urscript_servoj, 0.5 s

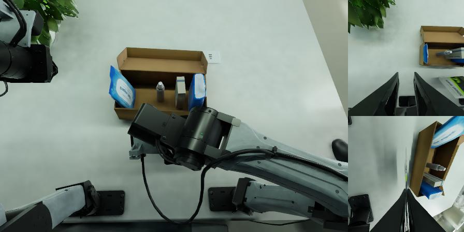R joints 66 76 71 -71 17 -32, 152 -11 181, 35 9 -93, 93 9 36, 3. L joints 12 77 98 -83 6 11, 277 269 299, 47 -1 -88, -1 -100 1, 32. Camera -1 14 699, 38 -6 -92, -3 -100 5
servoj([1.1464, 1.3254, 1.2458, -1.2453, 0.2907, -0.5651]) # right
rq_move(246) # right
servoj([0.2065, 1.3405, 1.7018, -1.4543, 0.1060, 0.1857]) # left
rq_move(172) # left

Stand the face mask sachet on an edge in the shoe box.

servoj([0.8487, 1.6110, 1.7114, -1.4272, 0.0448, -0.7230]) # right
rq_move(255) # right
